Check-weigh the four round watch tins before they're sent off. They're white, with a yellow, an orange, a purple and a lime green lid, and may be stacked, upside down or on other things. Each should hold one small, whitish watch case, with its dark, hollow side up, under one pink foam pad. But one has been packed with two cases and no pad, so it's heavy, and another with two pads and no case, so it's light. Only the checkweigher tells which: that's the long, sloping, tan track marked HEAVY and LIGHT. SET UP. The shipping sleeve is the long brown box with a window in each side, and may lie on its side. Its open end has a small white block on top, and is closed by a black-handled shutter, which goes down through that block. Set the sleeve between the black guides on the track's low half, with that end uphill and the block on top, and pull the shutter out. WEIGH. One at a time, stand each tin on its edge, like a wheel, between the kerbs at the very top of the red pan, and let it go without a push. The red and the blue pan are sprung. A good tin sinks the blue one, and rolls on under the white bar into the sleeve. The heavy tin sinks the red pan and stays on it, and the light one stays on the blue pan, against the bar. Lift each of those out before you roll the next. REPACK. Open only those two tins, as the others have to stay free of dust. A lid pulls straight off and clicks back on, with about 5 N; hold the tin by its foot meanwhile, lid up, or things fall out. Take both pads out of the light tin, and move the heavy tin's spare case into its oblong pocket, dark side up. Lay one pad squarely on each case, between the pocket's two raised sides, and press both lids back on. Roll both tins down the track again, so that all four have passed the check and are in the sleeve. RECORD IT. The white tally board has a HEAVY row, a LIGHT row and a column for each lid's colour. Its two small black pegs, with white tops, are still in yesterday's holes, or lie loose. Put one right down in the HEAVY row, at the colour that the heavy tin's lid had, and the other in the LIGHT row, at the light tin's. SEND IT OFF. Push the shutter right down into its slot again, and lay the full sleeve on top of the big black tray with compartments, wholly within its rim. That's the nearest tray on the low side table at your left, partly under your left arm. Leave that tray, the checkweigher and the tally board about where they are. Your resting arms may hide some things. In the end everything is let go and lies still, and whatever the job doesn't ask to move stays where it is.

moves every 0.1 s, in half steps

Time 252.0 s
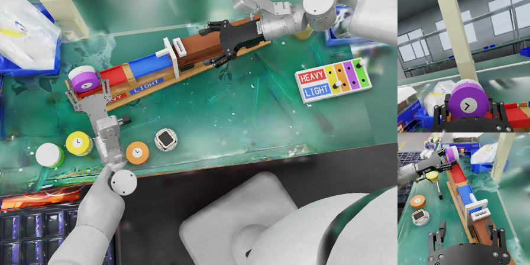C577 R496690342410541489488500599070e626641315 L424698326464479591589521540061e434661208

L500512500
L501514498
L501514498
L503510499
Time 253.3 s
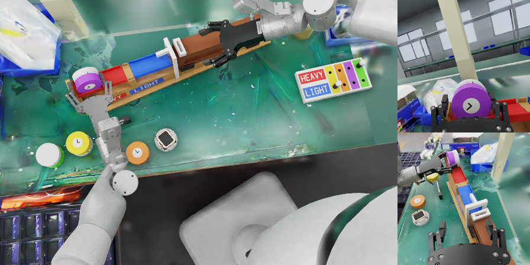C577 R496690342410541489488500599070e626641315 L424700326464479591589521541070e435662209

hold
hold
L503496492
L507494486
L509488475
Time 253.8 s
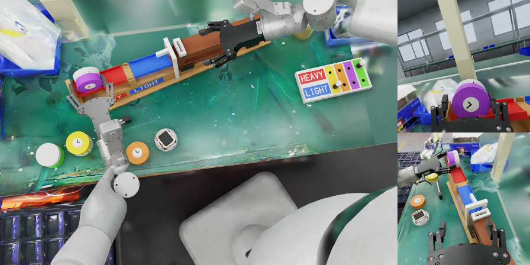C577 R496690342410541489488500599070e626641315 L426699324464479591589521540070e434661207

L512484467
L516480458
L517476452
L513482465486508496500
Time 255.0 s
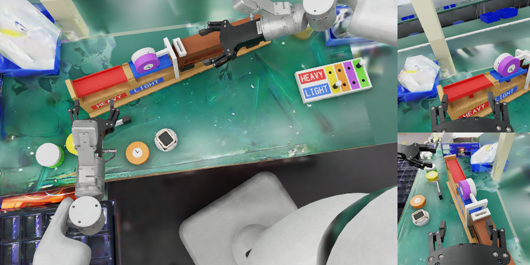C577 R496690342410541489488500599070e626641315 L433695309492527596599514504070e428639178

L502480487475518491500
L499478487478516490500
L499480490479514491500
L496482495484510495500
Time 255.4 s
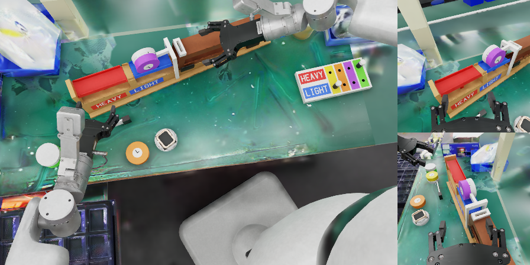C577 R496690342410541489488500599070e626641315 L435693307506543590599507490070e428634174

L496482495484510495500
L499486490481514492500
L497484493484512495500
L493488500494504498500
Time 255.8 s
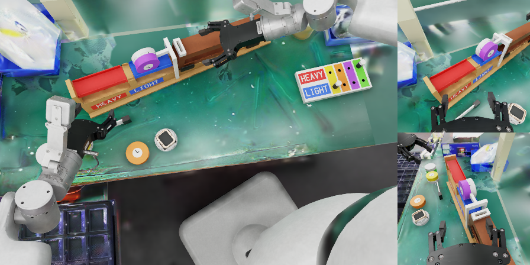C577 R496690342410541489488500599070e626641315 L435692304515554583598501482070e428632174

L498490503
L499494502
L499494502
L499496502
L501496503
L499496502
hold
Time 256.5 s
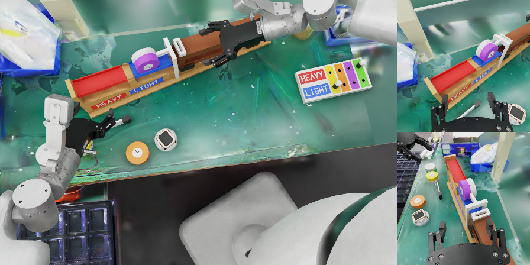C577 R496690342410541489488500599070e626641315 L434691305515553583598501482070e428632175

hold
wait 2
L512498518495514504500
L525496535491526511500
L529490547488532514489
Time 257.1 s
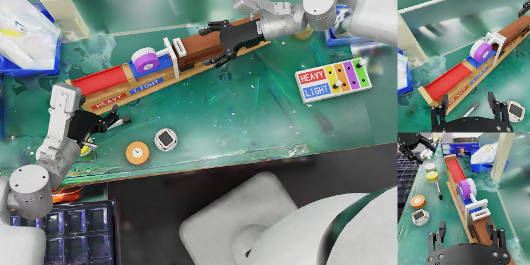C577 R496690342410541489488500599070e626641315 L438691309523558578595503469068e427632181

L527490546488532514489
L524490547490530512493
L525494545490530512500
L525498545488532514500
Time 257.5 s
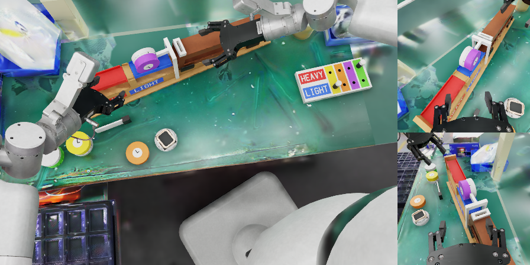C577 R496690342410541489488500599070e626641315 L443690318534566566585508448060e426629197

L527498546488532514500
L527498546488530514500
L526500544488530514500e520492590
L526502544488532514500e528496592
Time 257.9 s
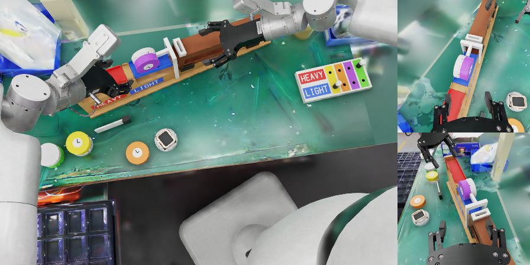C577 R496690342410541489488500599070e626641315 L449689326541575551570510429060e429626215

L529502547490532512500
L519504529493518507500
L514506523493514507500
L512510522492518509500
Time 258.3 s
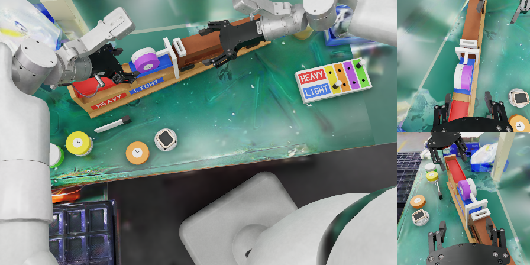C577 R496690342410541489488500599070e626641315 L453690332544580540557509419060e435625228

L520508528493520510500
L508506517496510507500
L505508510497508505500
L503512507497510505500
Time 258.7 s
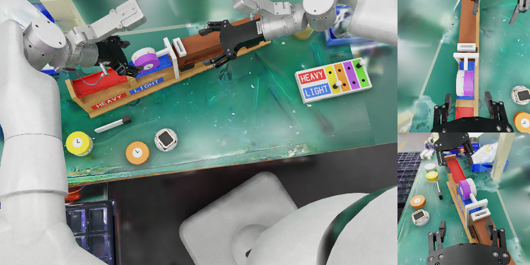C577 R496690342410541489488500599070e626641315 L455690336544583534549510413060e440625237

L506514509495510504500
L506516506495508504500
L507516507495508504500
L506516506495510504500e530498531
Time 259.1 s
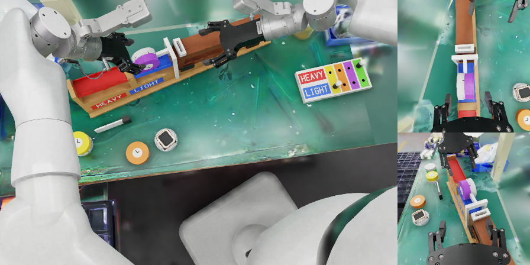C577 R496690342410541489488500599070e626641315 L457692338545585529543508410060e445626243

L506514506497508505500e527498527
L498508503497504505500
hold
L498504499
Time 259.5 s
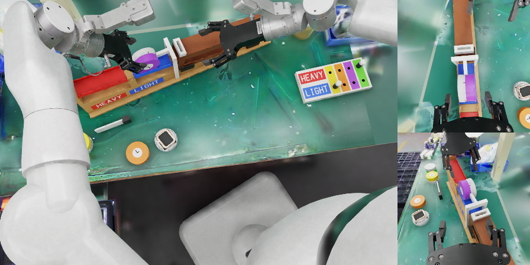C577 R496690342410541489488500599070e626641315 L457693339544586527540508409060e448626246

L499506497
L499506497
L499506497
hold
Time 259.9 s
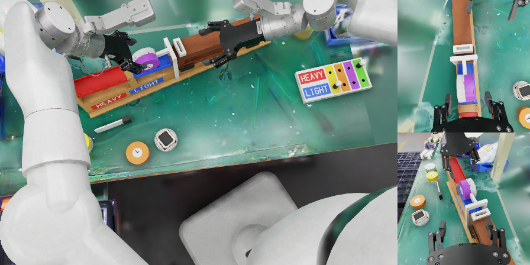C577 R496690342410541489488500599070e626641315 L457693338544586526540507409060e448626246

hold
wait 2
L501514503
L504530505502498501500
L508538505
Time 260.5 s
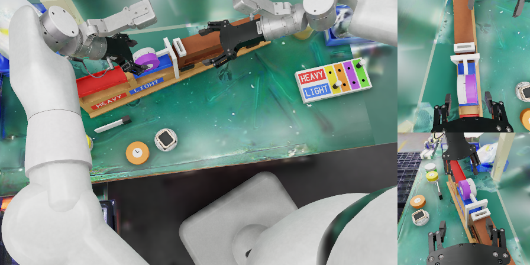C577 R496690342410541489488500599070e626641315 L457697339543586527541508409060e448628246

L509536504
L507526504
L509522504
L507518504
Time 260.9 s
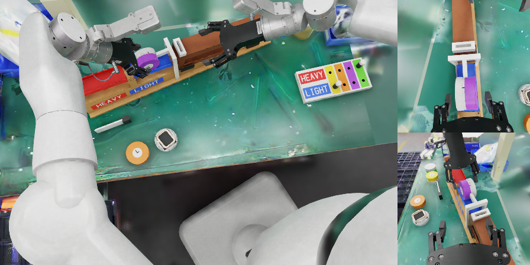C577 R496690342410541489488500599070e626641315 L459703340543586527541508409060e449630247

L505518503
L505514503
L505514503
L503510502
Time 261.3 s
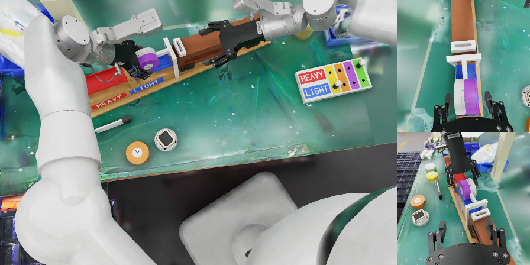C577 R496690342410541489488500599070e626641315 L459705340543586527541508409060e450632248

L503510502
L503510502
L505506503500500500463e509496508
L503502502500500500463e507494507
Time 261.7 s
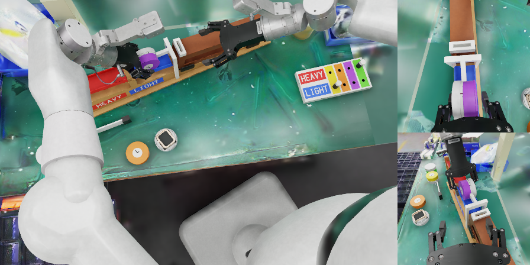C577 R496690342410541489488500599070e626641315 L460708340543586527542508409042e451633249

L498496503501502503475
L502496501500502500488
L502498501500500500488
L502498501500500500488
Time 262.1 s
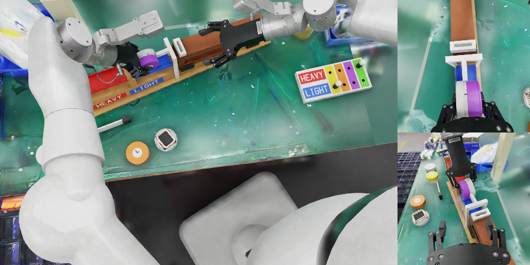C577 R496690342410541489488500599070e626641315 L460707340543586527541508409035e451632249

hold
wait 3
R505518489512496508500 L498492499
R511534476523492515500 L497488498
R519554464525490516500 L495478497
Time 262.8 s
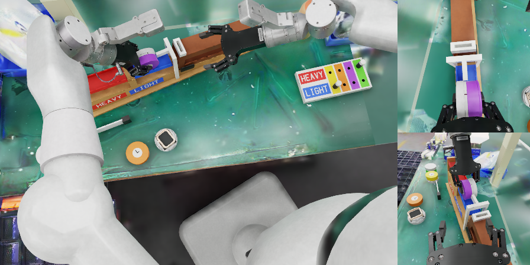C577 R497693339407535491485486598070e627642314 L460706340543586527541508409035e451631249

R517554463524490518500 L492472497
R517552463522490517500 L500452488493494488490
R516550468521490516500 L509436479485486478490
R510536478512494510500 L503450488491488485490
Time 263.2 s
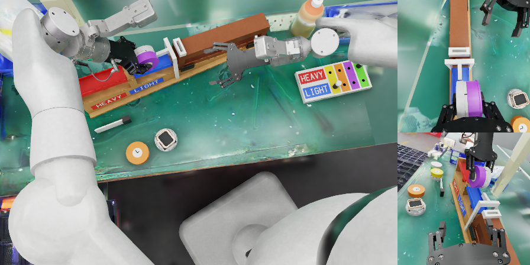C577 R500701333404525489481468593070e628647312 L460697337549584524546498411035e449628247

R508534477513494509500 L522472481491490485490
R507534471520492513500 L549484465486488477490
R506534476512494510500 L543486471490490482490
R506536473512492510500 L540490469489490483490
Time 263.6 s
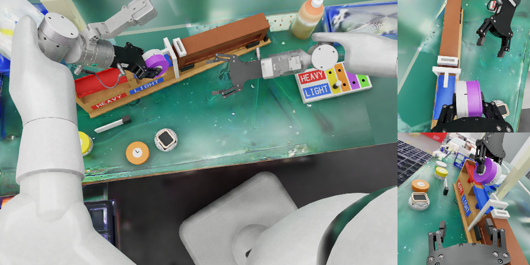C577 R502706329402518487480455587070e627650311 L468693331558579521551485416036e444626242

R507536471519490515500 L551492462487486480490
R505534474512494510500 L541496467489490483490
R503534473514494512500 L540502464490490482490
R500534467521490516500 L550510461486486477490
